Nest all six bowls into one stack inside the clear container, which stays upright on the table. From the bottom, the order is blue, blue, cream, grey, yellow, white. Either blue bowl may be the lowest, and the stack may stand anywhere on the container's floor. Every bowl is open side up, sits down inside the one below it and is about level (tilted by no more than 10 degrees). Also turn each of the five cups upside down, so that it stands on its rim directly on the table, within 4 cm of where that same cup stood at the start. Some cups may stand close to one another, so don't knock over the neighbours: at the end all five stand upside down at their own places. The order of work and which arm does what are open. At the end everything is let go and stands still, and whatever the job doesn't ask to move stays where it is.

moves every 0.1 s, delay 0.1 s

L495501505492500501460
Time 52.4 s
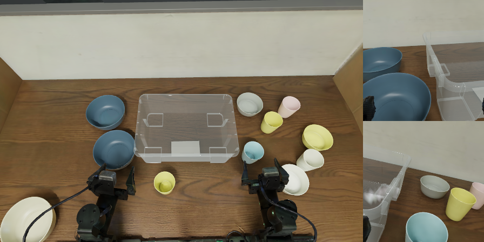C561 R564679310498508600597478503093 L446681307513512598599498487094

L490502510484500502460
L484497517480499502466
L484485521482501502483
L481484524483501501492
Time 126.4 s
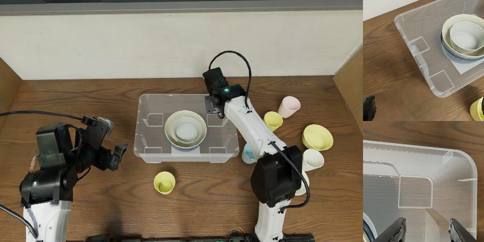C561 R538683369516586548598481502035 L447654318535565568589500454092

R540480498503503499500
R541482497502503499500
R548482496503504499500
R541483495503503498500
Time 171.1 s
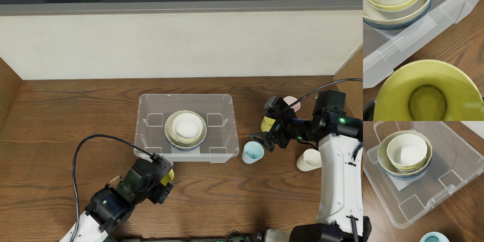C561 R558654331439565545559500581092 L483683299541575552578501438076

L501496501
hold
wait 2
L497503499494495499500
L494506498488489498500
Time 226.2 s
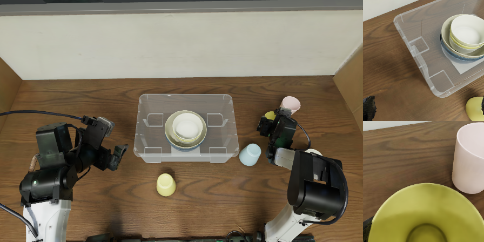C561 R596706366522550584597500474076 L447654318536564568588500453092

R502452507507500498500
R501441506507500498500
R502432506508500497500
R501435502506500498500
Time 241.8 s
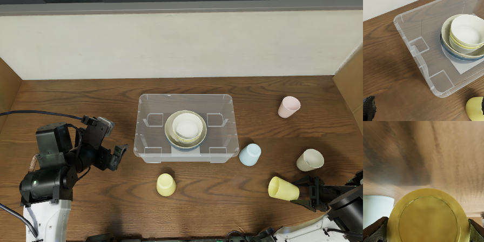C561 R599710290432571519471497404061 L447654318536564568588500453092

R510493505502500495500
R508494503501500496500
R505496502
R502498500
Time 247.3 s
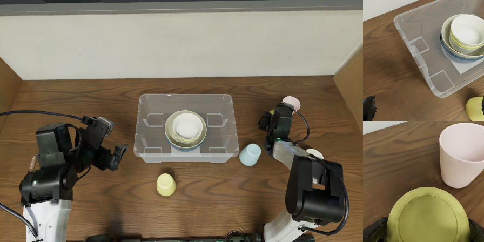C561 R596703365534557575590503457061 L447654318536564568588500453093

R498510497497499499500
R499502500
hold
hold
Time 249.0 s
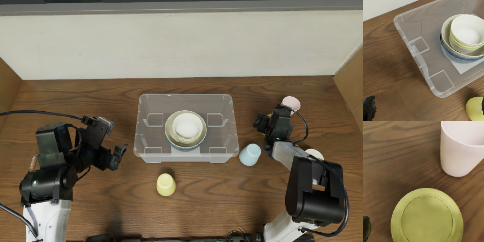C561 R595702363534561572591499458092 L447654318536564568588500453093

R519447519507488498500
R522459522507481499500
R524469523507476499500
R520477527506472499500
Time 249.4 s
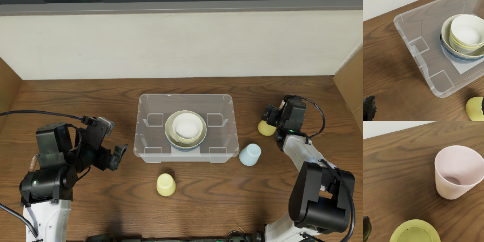C561 R601691367528559576594499466092 L447654318536564568588500453093

R517484529505470500500
R516484528505469500500
R517479528507468499500
R518476527509468498500
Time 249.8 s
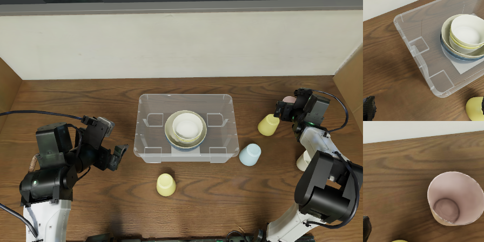C561 R609691375507559581599501490092 L447654318536564568588500453093

R518475526510468498500
R516483523509471499500
R514488519509474499500
R508491513509480499500
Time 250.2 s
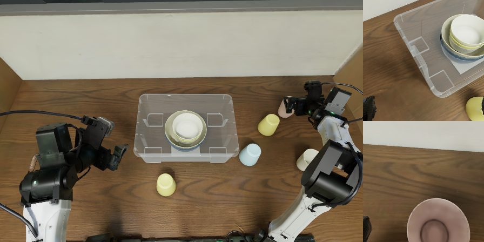C561 R617690383486556581599502516092 L447654318536564568588500453093

R503494508508486499500
R501494504507491499500
R502495503506494500500
R504496502505496500500
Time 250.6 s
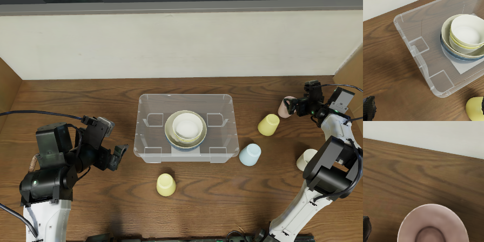C561 R617692385476554581596500528092 L447654318536564568588500453093

R504499501504498501500
R504501500503498501500
R504504498
R503508497
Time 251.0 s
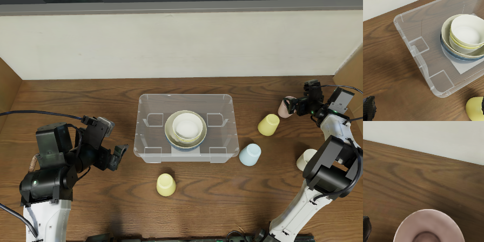C561 R618692386476551582595498530092 L447654318536564568588500453093

R503506497
R503503497
R503501497
R503500497
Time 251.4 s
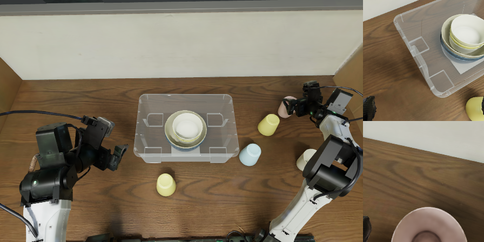C561 R618694386475552582595498530092 L447654318536564568588500453093

R503500497
R503500497
R503500497
R501499498
hold
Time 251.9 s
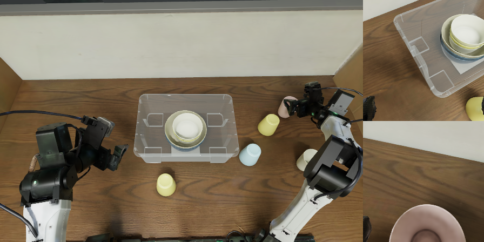C561 R619694386474551582595499531092 L447654318536564568588500453093

hold
hold
hold
hold
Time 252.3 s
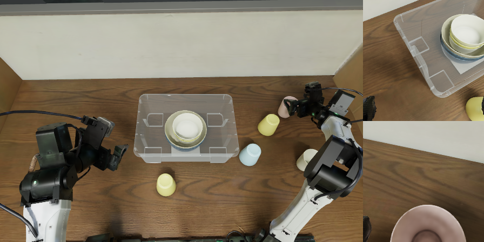C561 R618694385473550582595500531092 L447654318536564568588500453093

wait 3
R499511499
R497523497
R497531497
R499534499
R501526502
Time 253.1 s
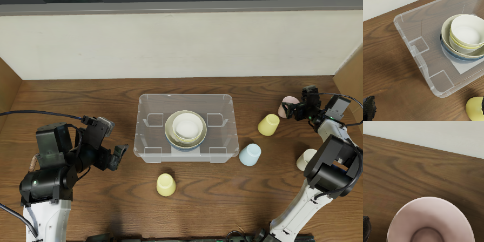C561 R618700385474549583595498531092 L447654318536564568588500453093

R502518503
R502508503
R501502503
R501499503
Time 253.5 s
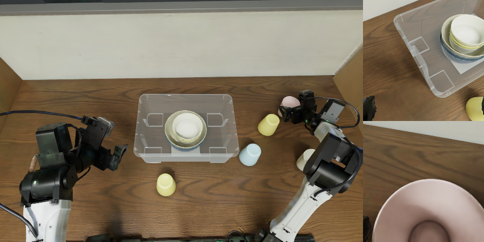C561 R618706385473551582595500531092 L447654318536564568588500453093

R501498503
R501499503500501500495
R501498503500501500495
R501498503500501500492
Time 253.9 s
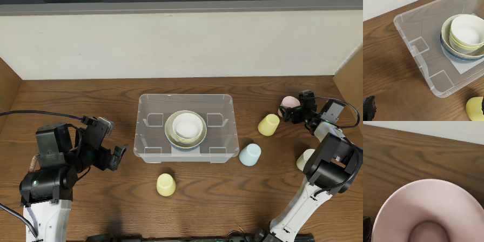C561 R618706385473550582595500531089 L447654318536564568588500453093

R501498503500501500492
R502498502500501500492
R502498502501501499492
R502497502501501499492
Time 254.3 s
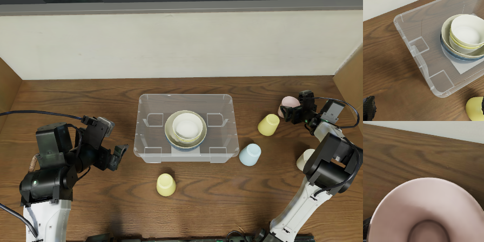C561 R618707385473551582595500531078 L447654318536564568588500453093

R502497502500500500492
R501498501500500500495
R500498501500500500495
R501474503504500497506
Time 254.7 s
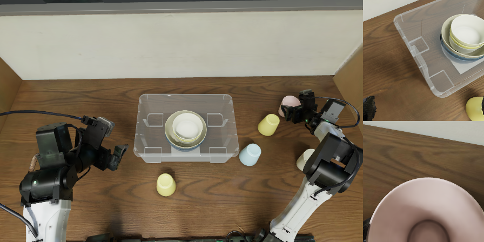C561 R619706386474550582595499531078 L447654318536564568588500453093

R504449505508500495500
R503432504508500495500
R501418502507500495500
R501427502508500495500
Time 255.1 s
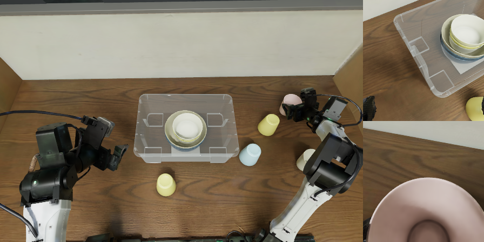C561 R619701386474551582595500530078 L447654318536564568588500453093

R500439501506500496500
R497458497500500500500
R496465495498500502500
R498461497500500500500
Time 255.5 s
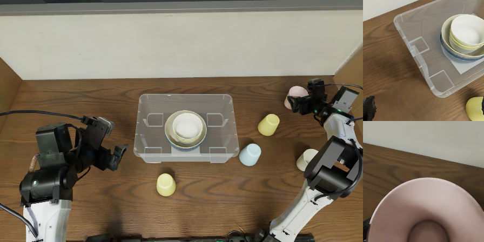C561 R619690386474551582595500530078 L447654318536564568588500453093

R499463499
R500468499504500498500
R499473498504500498500
R499474498504499498500
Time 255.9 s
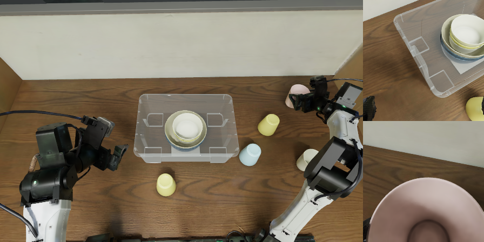C561 R619687386473553581595503530078 L447654318536564568588500453093

R498474498504499498500
R498474499504499497500
R498476499504499497500
R498481500504499498500
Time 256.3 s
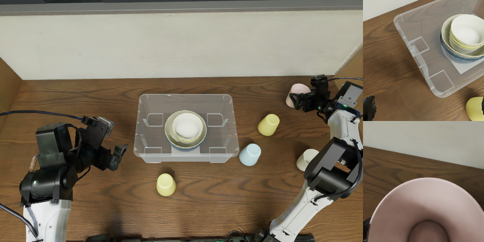C561 R619684386473552581595502530078 L447654318536564568588500453093

R499490500
hold
R499503500
R499503500
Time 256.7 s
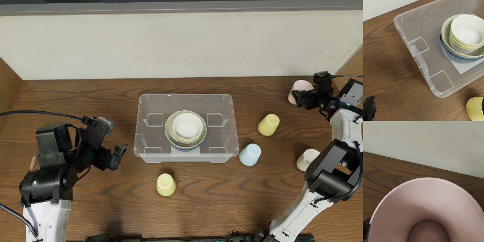C561 R619679385474550583595500530078 L447654318536564568588500453093

R499503500
R500503500
R500504500
R500504500
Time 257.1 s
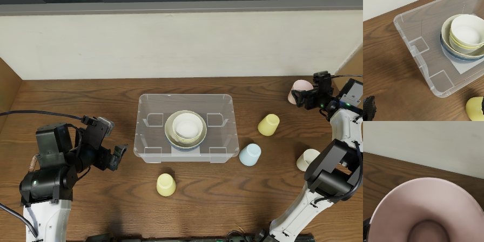C561 R619679386474550583595500531078 L447654318536564568588500453093

R500504500
R500504499
R500504499
R496502493494496495500
R492499487489492489500
R490481476490489481500
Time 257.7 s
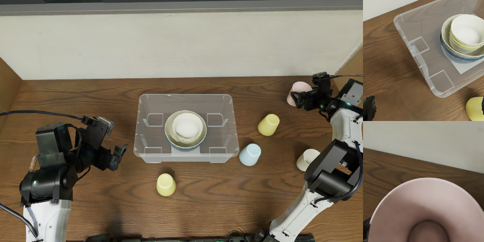C561 R617681383471555579595503533078 L447654318536564568588500453093

R492465470494487474500
R489472464494487474500
R490476465496487474500
R491488467495489478500
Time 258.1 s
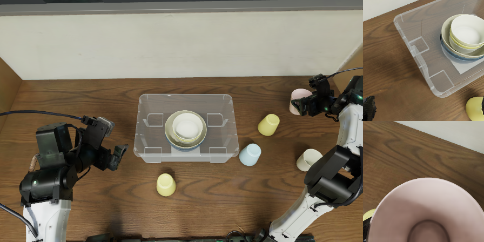C561 R613675372473568568590492544078 L447654318536564568588500453093

R488506463490490483500
R486517460486490485500
R486518460486491486500
R486513459487490485500
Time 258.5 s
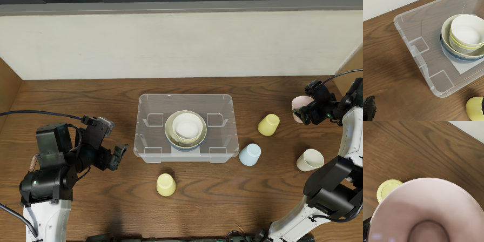C561 R610674360477577559583483553078 L447654318536564568588500453093

R485510457487490484500
R486510459487490485500
R486510458486490485500
R487512456485490485500
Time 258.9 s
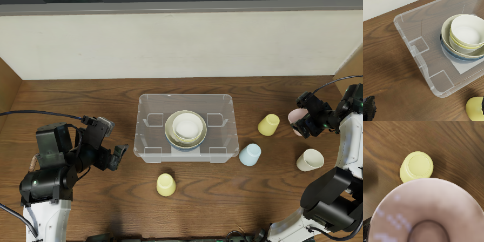C561 R605675347483586548575480563078 L447654318536564568588500453093

R487512456485491486500
R487512456485490485500
R487514455485490485500
R489515460485491486500
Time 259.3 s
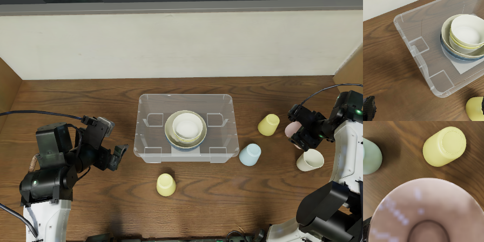C561 R600677334490593536566479572078 L447654318536564568588500453093

R491519460485491485500
R491524459484490484500
R492522463485491486500
R495524466485491485500
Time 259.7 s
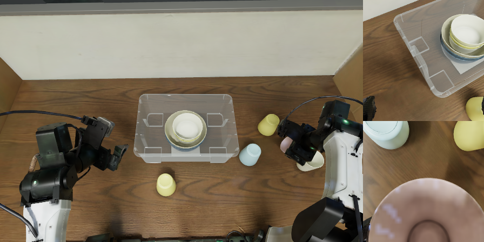C561 R595682323499597523556481581078 L447654318536564568588500453093

R495529466484490484500
R496528469485491486500
R497529469485491485500
R498531469486491484500
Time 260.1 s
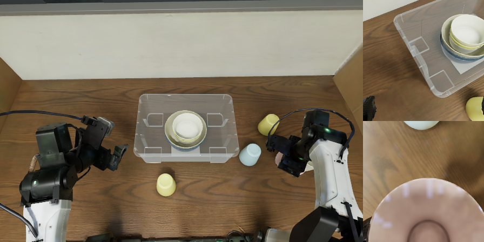C561 R591689314509599512546485588078 L447654318536564568588500453093

R498528470486492485500
R498528469485491484500
R498529469485491483500
R499526471486492485500
